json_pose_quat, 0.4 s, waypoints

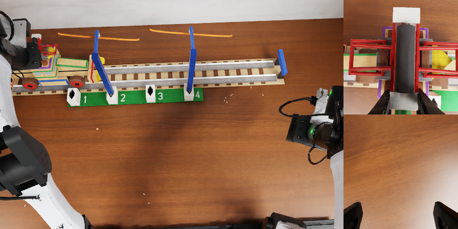R 250 -333 191, 36 -13 -92, -33 -94 0, 68. L 508 409 191, 51 3 -86, 7 -100 1, 24. Camera 29 22 899, 37 -1 -93, -4 -100 0
{"right": {"position": [0.250, -0.333, 0.191], "rotation": [0.035, 0.967, -0.163, 0.191], "gripper": 0.068}, "left": {"position": [0.508, 0.409, 0.191], "rotation": [0.007, -0.963, -0.036, -0.267], "gripper": 0.024}}

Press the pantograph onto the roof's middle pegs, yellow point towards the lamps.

{"left": {"position": [0.503, 0.409, 0.161], "rotation": [0.008, -0.973, -0.037, -0.227], "gripper": 0.000}}
